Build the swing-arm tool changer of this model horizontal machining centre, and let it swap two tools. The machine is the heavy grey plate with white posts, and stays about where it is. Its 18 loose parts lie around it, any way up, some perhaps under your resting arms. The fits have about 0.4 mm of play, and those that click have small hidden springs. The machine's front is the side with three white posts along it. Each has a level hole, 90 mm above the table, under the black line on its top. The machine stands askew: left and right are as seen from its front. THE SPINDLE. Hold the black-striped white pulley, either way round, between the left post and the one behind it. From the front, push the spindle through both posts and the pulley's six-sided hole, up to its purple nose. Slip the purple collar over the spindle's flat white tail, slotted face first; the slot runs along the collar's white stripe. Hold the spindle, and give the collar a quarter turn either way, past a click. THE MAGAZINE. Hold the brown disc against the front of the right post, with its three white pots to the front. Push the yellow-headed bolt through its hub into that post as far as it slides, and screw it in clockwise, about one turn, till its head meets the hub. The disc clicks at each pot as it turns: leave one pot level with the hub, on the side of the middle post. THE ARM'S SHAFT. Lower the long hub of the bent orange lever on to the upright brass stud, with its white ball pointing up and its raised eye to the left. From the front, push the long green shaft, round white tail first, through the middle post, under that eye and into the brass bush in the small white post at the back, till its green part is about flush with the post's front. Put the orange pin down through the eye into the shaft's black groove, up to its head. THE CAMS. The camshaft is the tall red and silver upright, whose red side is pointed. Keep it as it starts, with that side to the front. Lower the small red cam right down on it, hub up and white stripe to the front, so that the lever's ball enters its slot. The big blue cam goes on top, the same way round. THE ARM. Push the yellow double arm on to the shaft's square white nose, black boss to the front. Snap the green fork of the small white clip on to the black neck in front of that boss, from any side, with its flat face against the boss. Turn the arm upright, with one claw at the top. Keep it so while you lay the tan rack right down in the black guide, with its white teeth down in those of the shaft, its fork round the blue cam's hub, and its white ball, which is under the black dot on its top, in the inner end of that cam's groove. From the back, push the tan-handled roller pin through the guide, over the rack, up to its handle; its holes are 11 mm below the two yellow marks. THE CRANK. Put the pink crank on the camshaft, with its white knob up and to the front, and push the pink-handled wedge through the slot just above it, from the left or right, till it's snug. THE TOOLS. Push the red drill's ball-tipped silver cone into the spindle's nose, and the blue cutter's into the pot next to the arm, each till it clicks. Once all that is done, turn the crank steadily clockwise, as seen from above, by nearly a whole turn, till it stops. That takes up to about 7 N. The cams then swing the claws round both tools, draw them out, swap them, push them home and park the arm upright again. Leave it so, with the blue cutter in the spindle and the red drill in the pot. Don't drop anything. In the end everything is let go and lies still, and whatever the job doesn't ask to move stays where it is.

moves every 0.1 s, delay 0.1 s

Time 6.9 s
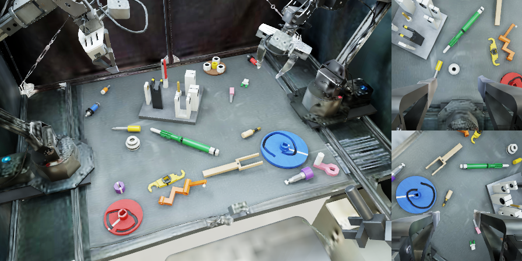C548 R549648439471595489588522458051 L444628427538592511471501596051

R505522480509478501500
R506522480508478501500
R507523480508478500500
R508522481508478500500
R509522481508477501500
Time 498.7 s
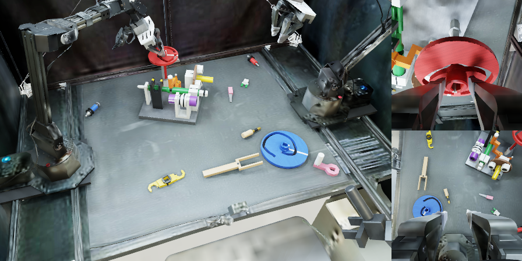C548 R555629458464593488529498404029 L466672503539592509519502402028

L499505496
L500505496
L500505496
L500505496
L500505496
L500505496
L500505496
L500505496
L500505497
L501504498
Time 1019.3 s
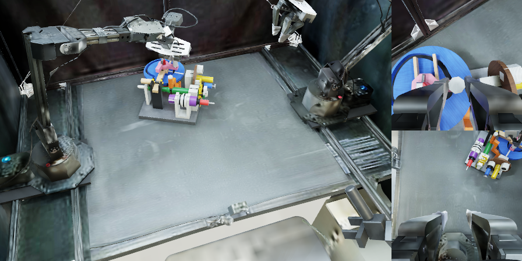C548 R556629458465593489528499404028 L478676501521581555405502532018

L496500493
L496501492
L495500492
L496501493
L496501494
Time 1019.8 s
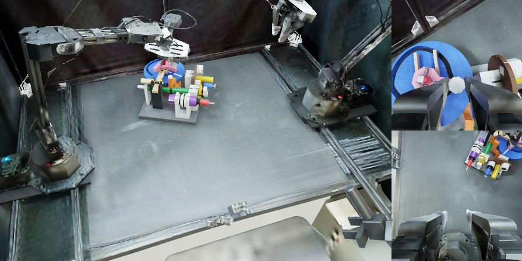C548 R556629458465593489528499404028 L477676499521581555405502533018

L496500494
L495500492
L495501493
L495501494
L495501494
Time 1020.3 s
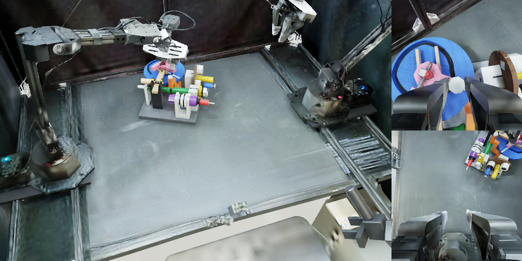C548 R556629458465593489528499404028 L476676497521581555405502533018

L494501493
L495500495
L495500495
L494501494
L493501494
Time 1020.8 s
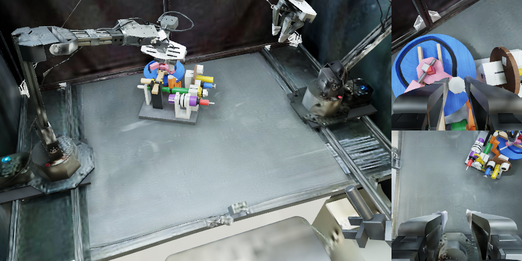C548 R556629458465593489528499404028 L474676496521581555405502533018

L494501495
L497500497
L498501497
L498500498
L498500498
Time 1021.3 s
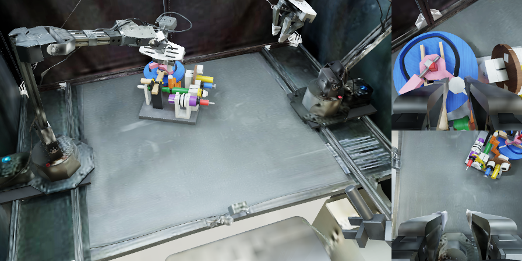C548 R556629458465593489528499404028 L473676495521581555405502533018

L498501498
L498501498
L498501498
L499501498
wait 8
L498501499
L495500499
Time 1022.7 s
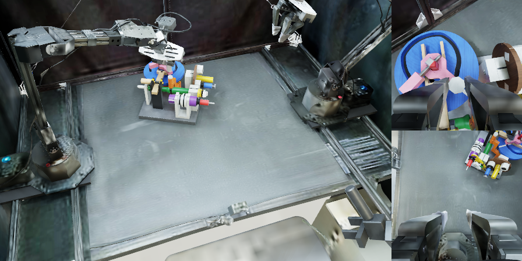C548 R556629458465593489528499404028 L473676495521581555405502533018

L494501498499499501490
L494501499
L494502499
L493502499
L493501499
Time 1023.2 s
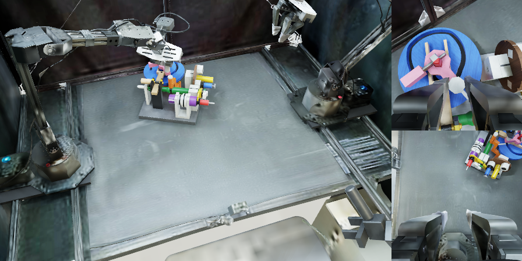C548 R556629458465593489528499404028 L471676494520581554405502532018

L492502500
L491502500
L492502500
L490501500
L489501501
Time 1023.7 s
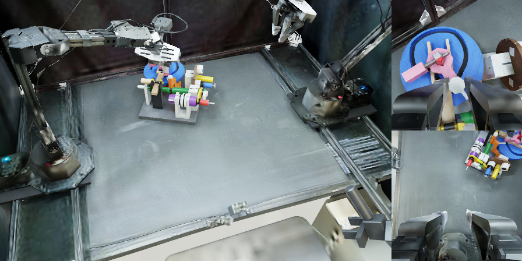C548 R556629458465593489528499404028 L470676494521581555405502532018

L489501501499499502490
L490502502
L493502502
L492502502
L491502503
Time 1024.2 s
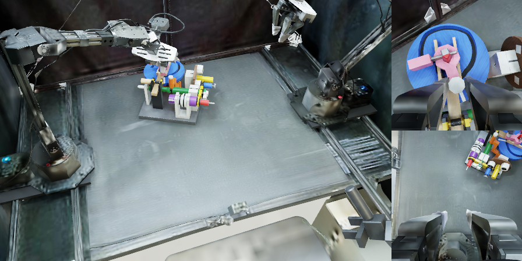C548 R556629458465593489528499404028 L467676493519582554405502531018

L490502503
L489502503
L490501503
L488501504
L488501503500499501490
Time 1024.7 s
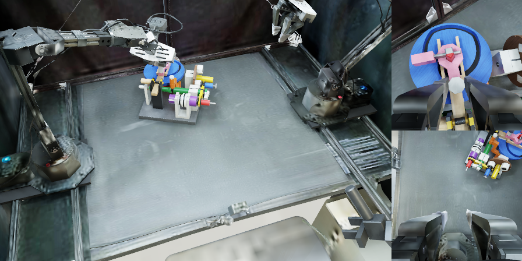C548 R556629458465593489528499404028 L464676494519582554405502531018

L491501503
L493501503
L493501502500501500490
L492501503
L492500503500502500490
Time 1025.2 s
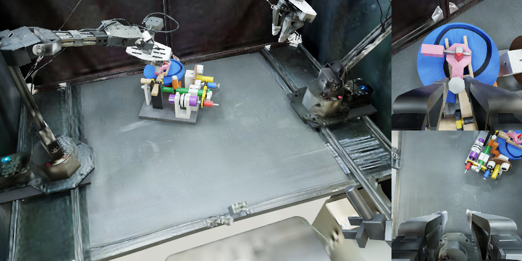C548 R556629458465593489528499404028 L462676495520582554405502531018

L494500503
L494500504
L493500504
L494500503
L495500503
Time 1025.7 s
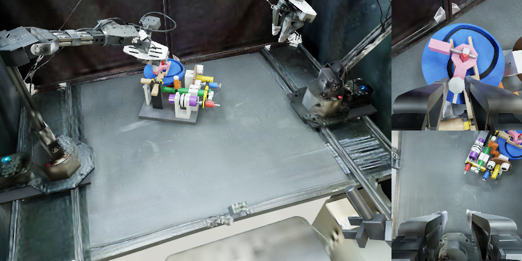C548 R556629458465593489528499404028 L460676496520582554405503532018

L498500502
L498500501
L498500501
L498500501
L498500501
L498500501
L498500501
hold
L498500501
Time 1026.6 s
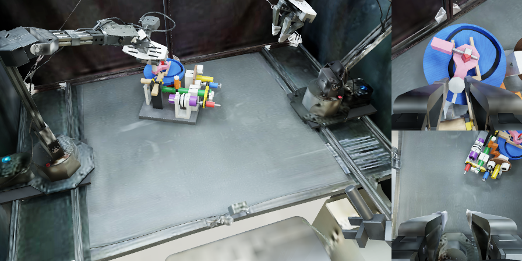C548 R556629458465593489528499404028 L459676496520582554405502532018

hold
hold
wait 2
L499499502
L497499503
L496500505
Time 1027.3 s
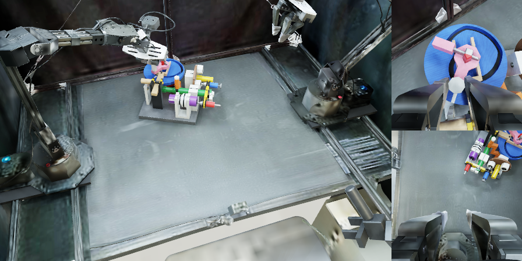C548 R556629458465593489528499404028 L459676497520582554406502533018

L495500506
L496500506
L496500507
L497500506
L496500507
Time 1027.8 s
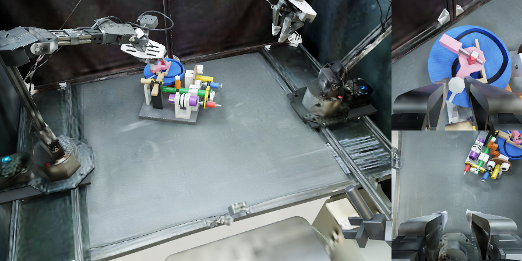C548 R556629458465593489528499404028 L458676498521582554406502533018

L496500508
L495500510
L496500510
L496500511
L496500511
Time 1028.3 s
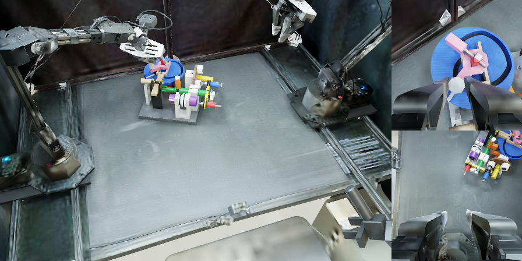C548 R556629458465593489528499404028 L457676499521582554406502533018

L497500511
L497500510
L498500511
L498500512
L498500513
